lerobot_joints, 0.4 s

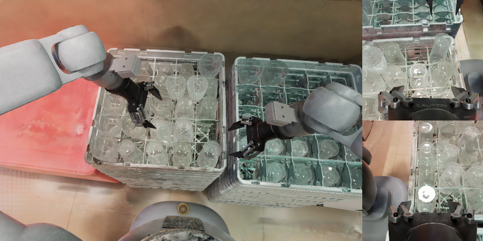R joints -87 -32 55 122 67 -20 -49, 328 -122 922, -1 51 -86, 100 3 1, 75. L joints 100 43 -70 -108 -69 22 54, 395 97 938, -6 -47 -88, -100 8 3, 96. Camera 124 6 1590, 36 3 -93, 8 -100 0
{"right_j1.pos": -86.7, "right_j2.pos": -32.1, "right_j3.pos": 55.0, "right_j4.pos": 122.3, "right_j5.pos": 66.9, "right_j6.pos": -20.2, "right_j7.pos": -49.1, "right_grip.pos": 75, "left_j1.pos": 100.5, "left_j2.pos": 42.7, "left_j3.pos": -70.1, "left_j4.pos": -107.8, "left_j5.pos": -69.2, "left_j6.pos": 22.0, "left_j7.pos": 53.7, "left_grip.pos": 95}

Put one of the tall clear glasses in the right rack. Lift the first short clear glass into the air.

{"right_j1.pos": -86.7, "right_j2.pos": -32.4, "right_j3.pos": 55.0, "right_j4.pos": 122.2, "right_j5.pos": 66.9, "right_j6.pos": -20.2, "right_j7.pos": -49.2, "right_grip.pos": 74, "left_j1.pos": 97.6, "left_j2.pos": 42.4, "left_j3.pos": -69.3, "left_j4.pos": -112.5, "left_j5.pos": -65.8, "left_j6.pos": 22.5, "left_j7.pos": 53.6, "left_grip.pos": 95}
